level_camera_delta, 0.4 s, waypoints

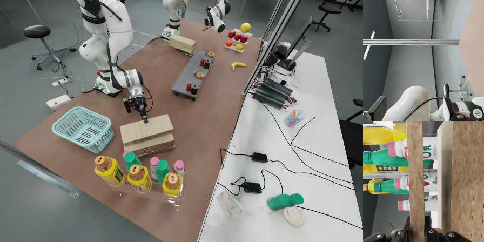R -156 707 497, 38 8 -92, -3 100 7, 18. L 267 522 1656, -28 5 96, 2 100 -4, 74. Camera 874, 6 81 59, 100 -7 0

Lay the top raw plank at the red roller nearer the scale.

R526466599499492500482 L500500500
